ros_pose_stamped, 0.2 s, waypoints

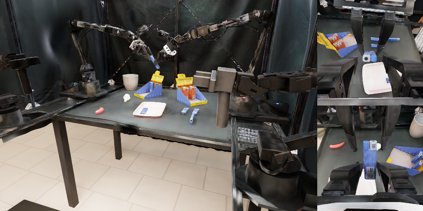R 3 -5 250, 1 80 -59, 100 -2 -1, 25. L 2 29 274, 0 -81 -58, -100 -4 6, 46. Camera -979 -378 350, 89 33 -32, 35 -94 0
right_pose: {position: {x: 0.0025, y: -0.0045, z: 0.2504}, orientation: {x: -0.638, y: -0.625, z: -0.319, w: 0.318}}
right_gripper: {position: 0.0245}
left_pose: {position: {x: 0.0021, y: 0.0285, z: 0.2740}, orientation: {x: 0.651, y: -0.605, z: 0.312, w: 0.336}}
left_gripper: {position: 0.0457}

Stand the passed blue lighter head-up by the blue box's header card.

right_gripper: {position: 0.0000}
left_pose: {position: {x: 0.0022, y: 0.0287, z: 0.2738}, orientation: {x: 0.652, y: -0.605, z: 0.311, w: 0.336}}
left_gripper: {position: 0.0022}
